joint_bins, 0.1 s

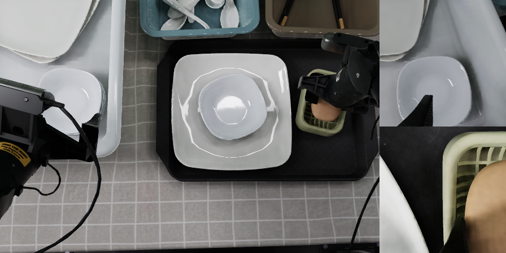R joints 7 100 -61 -2 53 26, 316 -259 56, 4 -4 -100, -27 -96 2, 58. L joints -27 58 -48 8 43 -12, 266 197 220, 63 -19 -76, -29 -96 0, 99. Camera 133 11 782, 19 0 -98, -3 -100 0

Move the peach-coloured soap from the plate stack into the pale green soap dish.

128 128 128 128 128 128 135 128 128 128 128 128 128 254
